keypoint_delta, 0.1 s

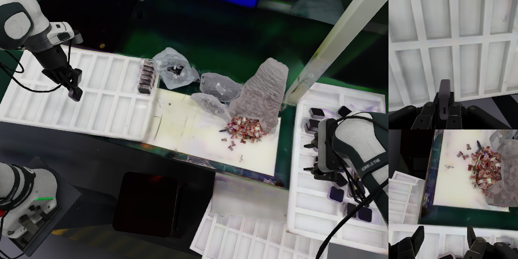R 335 695 159, -29 95 11, 14 -7 99, 66. L -408 719 400, 9 95 -29, 97 -15 -21, 16. Camera 853, 0 94 34, 100 0 0

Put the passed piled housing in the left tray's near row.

R556506483533507486514507497 L428510503458509515487499507
